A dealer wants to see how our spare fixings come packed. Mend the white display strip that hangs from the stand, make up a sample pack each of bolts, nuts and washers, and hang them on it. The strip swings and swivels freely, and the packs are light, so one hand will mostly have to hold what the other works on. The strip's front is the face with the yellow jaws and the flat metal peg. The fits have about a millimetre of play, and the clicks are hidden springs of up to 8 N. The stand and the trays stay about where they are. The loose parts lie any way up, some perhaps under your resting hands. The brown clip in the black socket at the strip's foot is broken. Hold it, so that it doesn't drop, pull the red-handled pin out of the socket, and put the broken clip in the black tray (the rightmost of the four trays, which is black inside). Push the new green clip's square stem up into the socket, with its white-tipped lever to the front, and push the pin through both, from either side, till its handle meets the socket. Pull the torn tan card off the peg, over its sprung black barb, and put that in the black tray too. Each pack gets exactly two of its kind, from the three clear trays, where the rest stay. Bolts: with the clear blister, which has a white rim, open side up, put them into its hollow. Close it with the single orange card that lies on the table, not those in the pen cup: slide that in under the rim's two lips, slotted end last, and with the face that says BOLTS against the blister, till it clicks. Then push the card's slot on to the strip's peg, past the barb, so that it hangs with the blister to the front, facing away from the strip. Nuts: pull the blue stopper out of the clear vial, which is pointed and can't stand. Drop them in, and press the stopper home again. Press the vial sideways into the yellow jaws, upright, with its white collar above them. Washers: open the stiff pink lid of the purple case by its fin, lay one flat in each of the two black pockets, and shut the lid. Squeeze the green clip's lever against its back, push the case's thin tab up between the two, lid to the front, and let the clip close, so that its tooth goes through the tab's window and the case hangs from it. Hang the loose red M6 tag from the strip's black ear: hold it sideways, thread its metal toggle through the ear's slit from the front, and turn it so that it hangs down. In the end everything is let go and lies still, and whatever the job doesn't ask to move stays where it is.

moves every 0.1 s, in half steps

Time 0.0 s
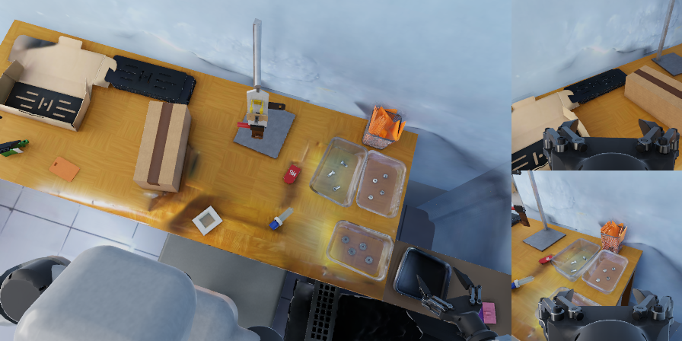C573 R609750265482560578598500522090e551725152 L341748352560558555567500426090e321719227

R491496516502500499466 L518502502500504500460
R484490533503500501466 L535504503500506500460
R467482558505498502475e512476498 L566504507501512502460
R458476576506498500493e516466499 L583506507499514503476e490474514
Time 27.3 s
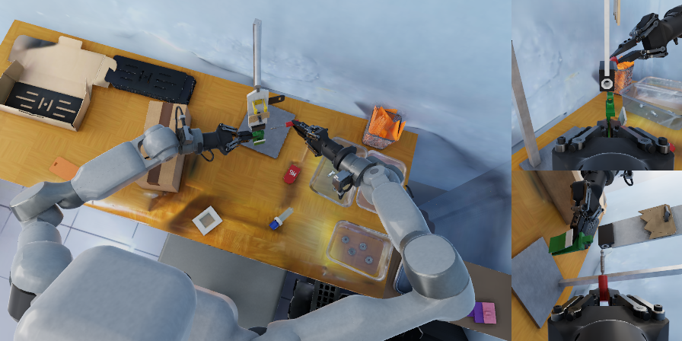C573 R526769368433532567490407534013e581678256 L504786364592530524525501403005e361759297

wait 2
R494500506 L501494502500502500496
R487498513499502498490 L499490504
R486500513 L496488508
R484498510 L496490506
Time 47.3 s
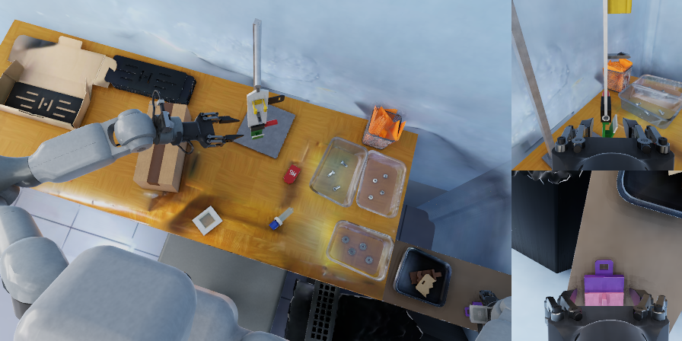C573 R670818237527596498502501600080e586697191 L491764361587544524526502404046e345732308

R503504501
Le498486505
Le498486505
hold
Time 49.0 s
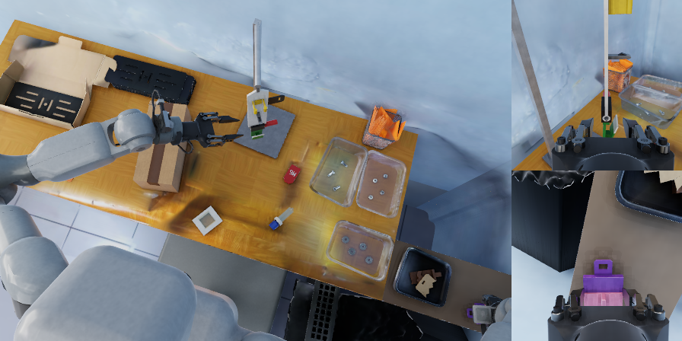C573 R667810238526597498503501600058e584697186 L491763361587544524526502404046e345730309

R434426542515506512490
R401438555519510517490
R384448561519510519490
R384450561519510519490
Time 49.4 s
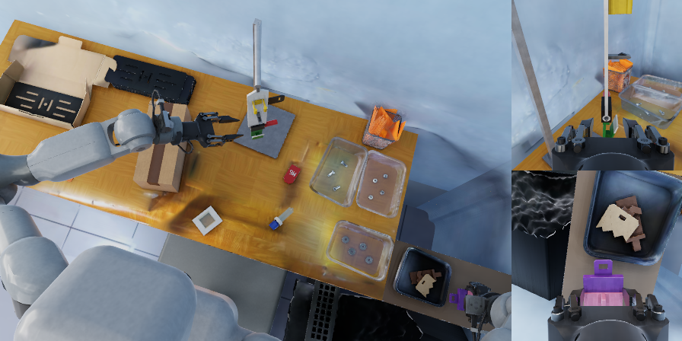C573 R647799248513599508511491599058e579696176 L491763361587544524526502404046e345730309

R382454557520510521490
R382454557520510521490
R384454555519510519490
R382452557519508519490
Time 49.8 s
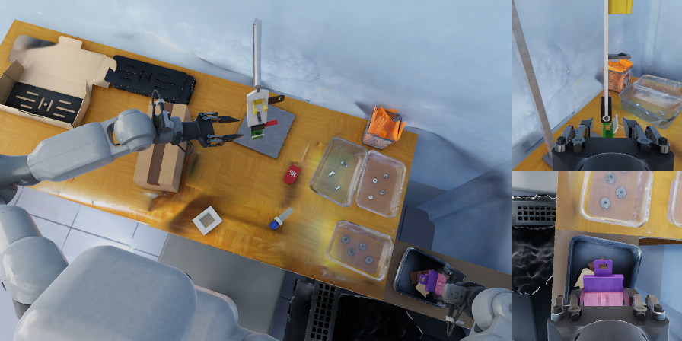C573 R623791260500598520521480596058e575697169 L491763361587544524526502404046e345730309

R380458558517504518490
R380464558513502514490
R377482559508488506490
R375496562505476496490
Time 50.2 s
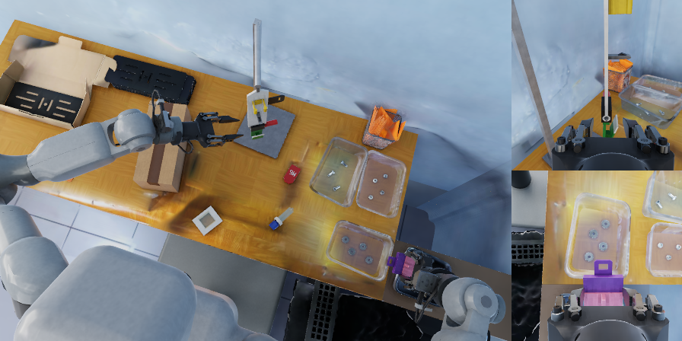C573 R599786272492596528521475594058e573697167 L491763361587544524526502404046e345730309

R374512564500468487490
R372520565497462484490
R366524565497458484490
R368526565497458484490
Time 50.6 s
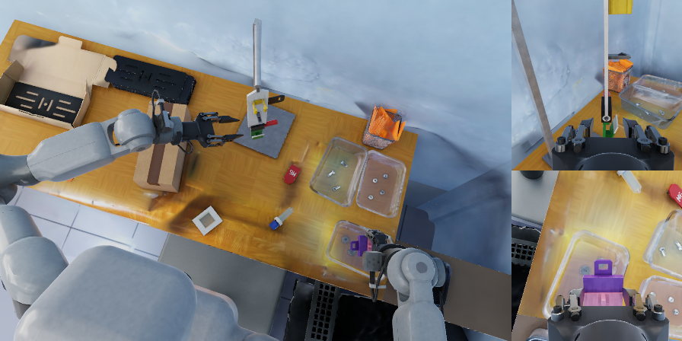C573 R576789284497597525495475597058e579697176 L491763361587544524526502404046e345730309

R366526565497456484490
R366524565494456483490
R366524565494456483490
R362526567497456484490
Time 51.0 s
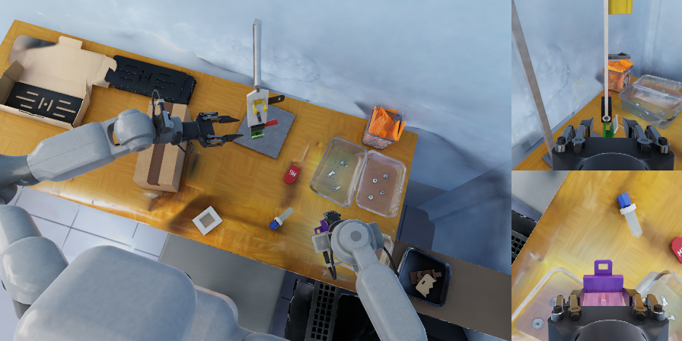C573 R553794297503598522467481592058e588699200 L491763361587544524526502404046e345730309

R364526566497456484490
R361526565495456485490
R362526567494456483490
R364526566496456482490
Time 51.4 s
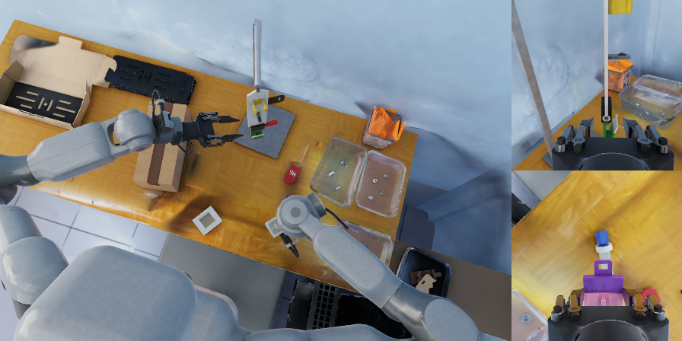C573 R528800310510598520441490580058e588703236 L491763361587544524526502404046e345730309

R362526567497456484490
R364526566497458484490e416492698
R384534557497464486490e410480668
R409538548499468485490
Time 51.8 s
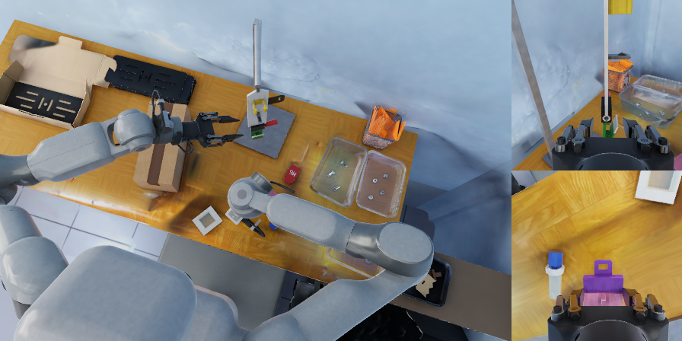C573 R505806321514597521422498563058e575704269 L491763361587544524526502404046e345730309

R448548528499482492490
R474554511499492496490
R496548499e479496524
R497536499e484486520
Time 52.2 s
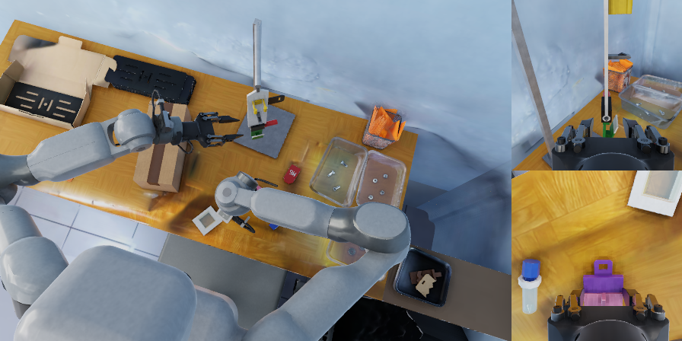C573 R500816323515597520419501558058e568706279 L491763361587544524526502404046e345730309

R503516503
R503508503
R501504502
hold
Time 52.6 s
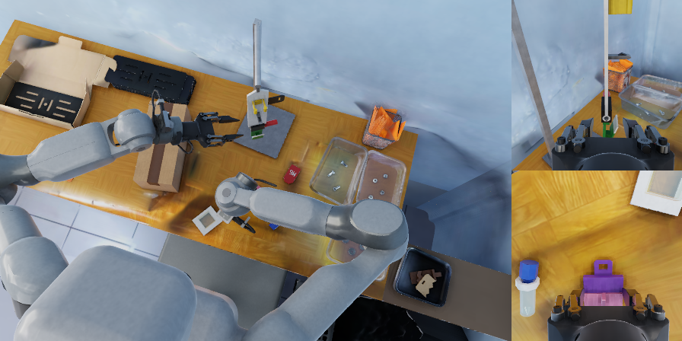C573 R500818323516597520419501558058e567705280 L491763361587544524526502404046e345730309

hold
hold
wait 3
R501498502500500500518
R501498502500500500518
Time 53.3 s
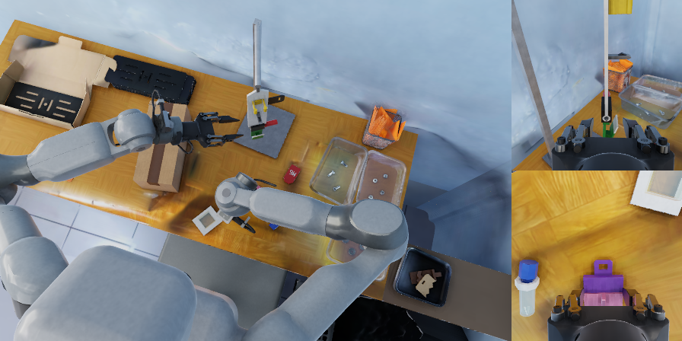C573 R501818323516596521419501558064e567705280 L491763361587544524526502404046e345730309

R500482500500500500515
R500466500500500500505
R506442506e509446495
R515428512497498503500e514432487
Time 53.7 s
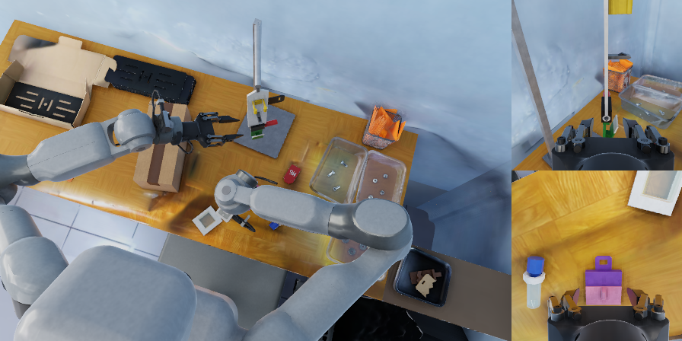C573 R501811323515597519418502558073e568700279 L491763361587544524526502404046e345730309

R547426539492494507500
R575434559489494510500
R599442574487500511500
R599450572485500512500e522456465
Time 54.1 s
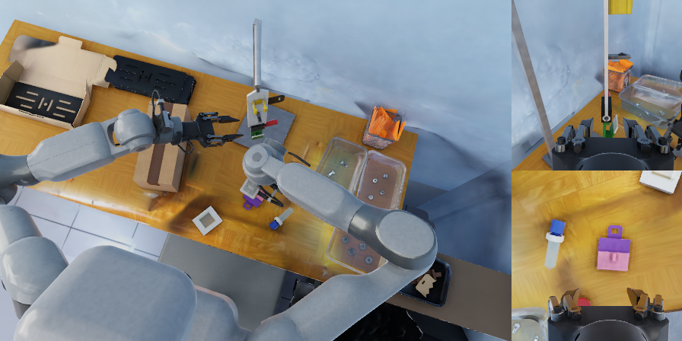C573 R513799332507599509414501552073e574691271 L491763361587544524526502404046e345730309

R601456573485498512500e509460482
R603458572484496510500
R584492560488500508500
R561524547491500505500
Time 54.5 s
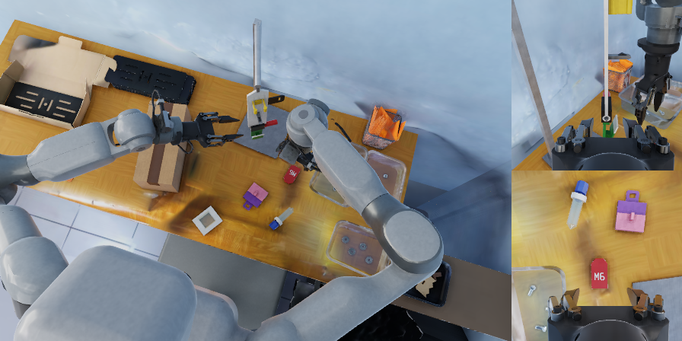C573 R531795344500600499413500549073e574687270 L491763361587544524526502404046e345730309

R525546517493498504500
R508552504e489512517
R499542496e491506511
R501530496
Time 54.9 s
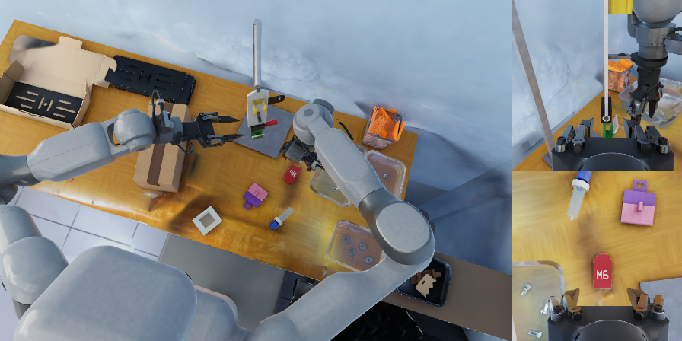C573 R533803346498600497412500548073e573690273 L491763361587544524526502404046e345730309

R499516498
R501512497
R502504499
hold
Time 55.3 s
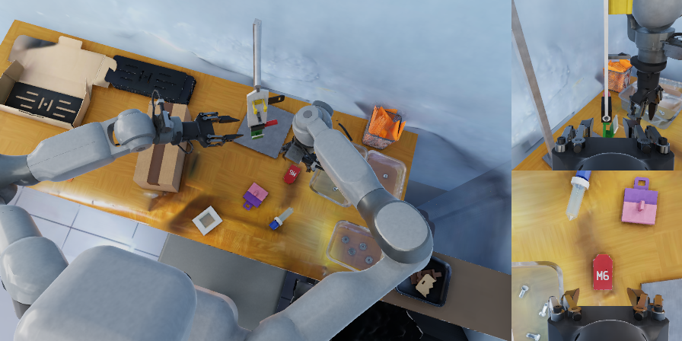C573 R533805346498600497412500548073e572691274 L491763361587544524526502404046e345730309

hold
hold
R499510498500502500477
R497520497500502500477
R496538495500500500483
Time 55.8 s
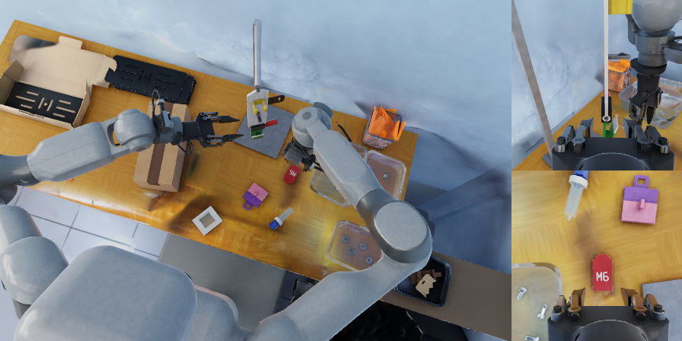C573 R532808346498600497413500549054e572692274 L491763361587544524526502404046e345730309

R496550495498500501495
R498546494
R499538496
R499526498
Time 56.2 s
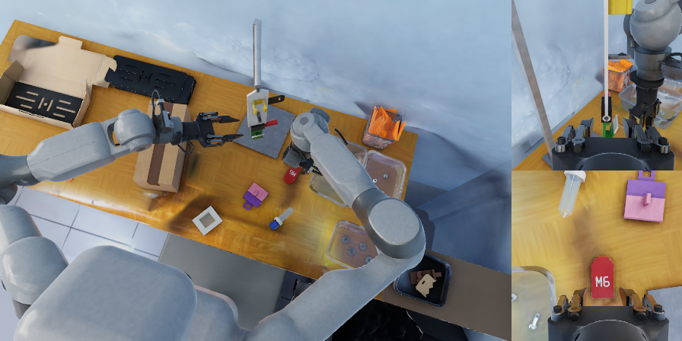C573 R532816345498600497413500549051e571696276 L491763361587544524526502404046e345730309

R499520496
R499512498
R500508500
hold
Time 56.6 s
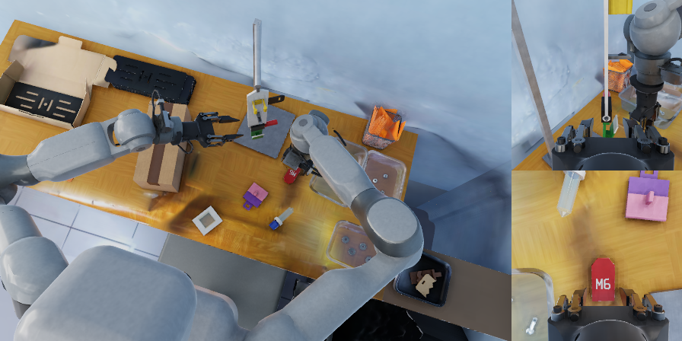C573 R532818345498600496413500549051e571697276 L491763361587544524526502404046e345730309

hold
hold
hold
R499500498500500500460
R499500498500500500460
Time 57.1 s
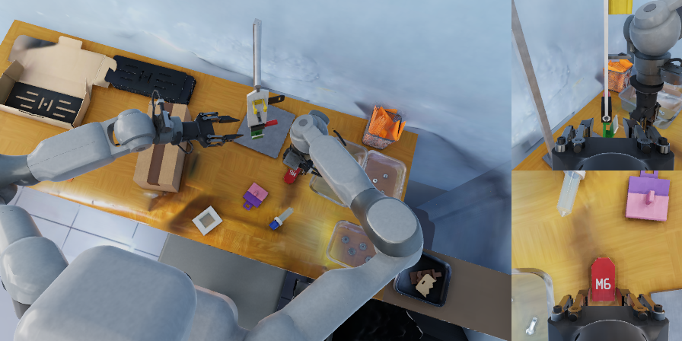C573 R532818345498600496413500549037e571697276 L491763361587544524526502404046e345730309

R500500500500500500460
R500500500500500500468
R500500500500500500468
R500500500500500500468
R500482500
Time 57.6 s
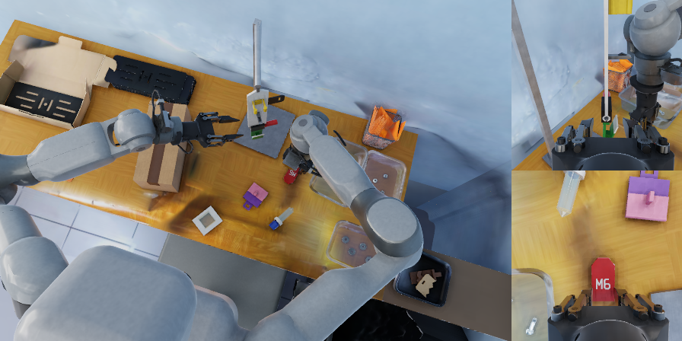C573 R532818345498600496413500549033e571696276 L491763361587544524526502404046e345730309

R500462500
R499430503
R499408504
R503384520510504505490
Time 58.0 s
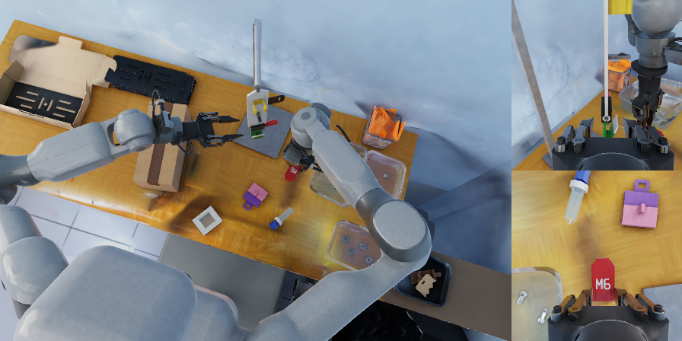C573 R532805345498600496413500549033e573691273 L491763361587544524526502404046e345730309

R507370533520508510490
R519384561537516521490
R525406580548522530490
R532422574550526534490
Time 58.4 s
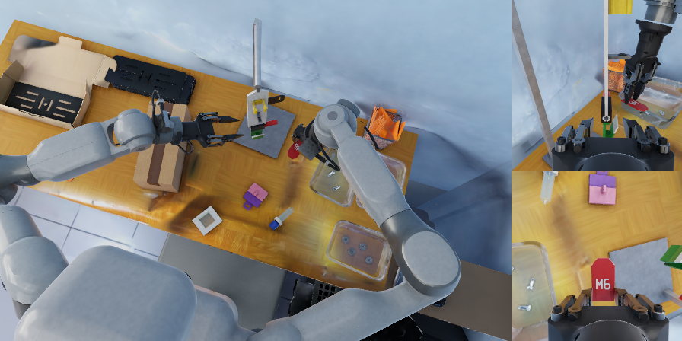C573 R534784358483596524421472555033e581687258 L491763361587544524526502404046e345730309

R528426564550526536490
R519428544552526535490
R515434525550526536490
R506434511548524536490
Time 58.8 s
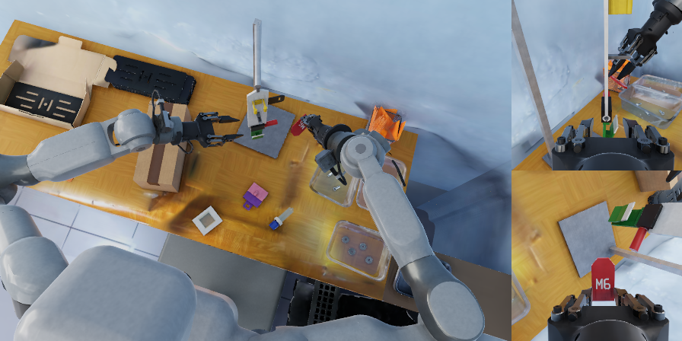C573 R535769369469573561442434549033e589693238 L491763361587544524526502404046e345730309

R507434508550524534490
R502436499550524534490
R499440490548524534490
R493442481548524534490
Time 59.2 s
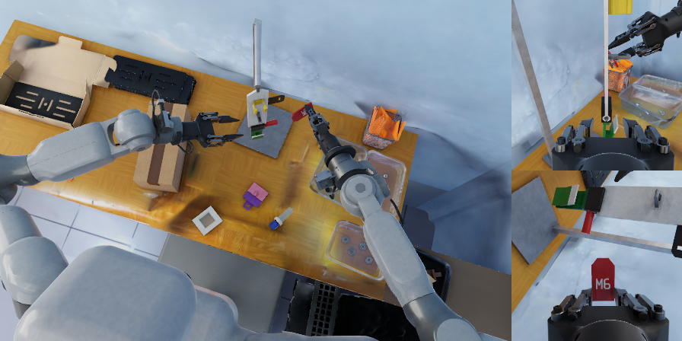C573 R536752371468535588469408525033e591699222 L491763361587544524526502404046e345730309

R490444476548522534490
R478450455546522535490
R472450442546522535490
R462460439538516531490
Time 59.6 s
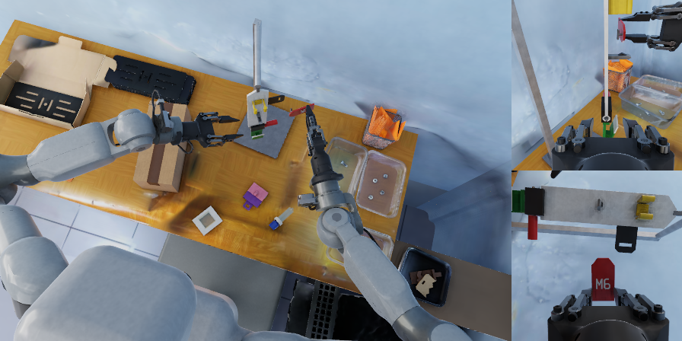C573 R533738364481494598493401492033e591704219 L491763361587544524526502404046e345730309

R465470447531514528490
R469474471524510521490
R471478491518508515490
R483482512509504508490
